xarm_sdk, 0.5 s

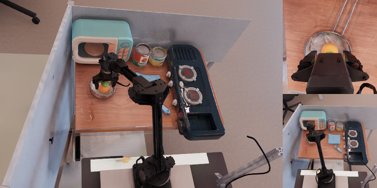R 358 124 36, 0 0 -100, 16 -99 0, 56. Camera -197 246 890, 50 -25 -83, -14 -97 21
arm.set_servo_cartesian([358.2, 124.5, 36.3, -179.9, 0.0, 9.0])
arm.set_gripper_position(850)

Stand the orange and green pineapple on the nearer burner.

arm.set_servo_cartesian([357.5, 124.9, 30.6, -179.9, 0.4, 9.1])
arm.set_gripper_position(223)
